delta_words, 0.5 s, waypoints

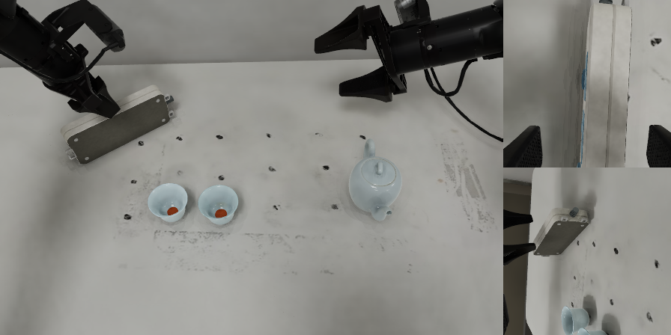R 115 386 446, -87 45 19, 48 87 13, 100. L -236 435 441, 32 92 22, 63 -4 -78, 60. Camera 533, -1 82 58, 100 1 0

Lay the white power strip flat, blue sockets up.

L right 4 down 32 near 3 tipnear 1 cw 3 tipleft 4 close 7
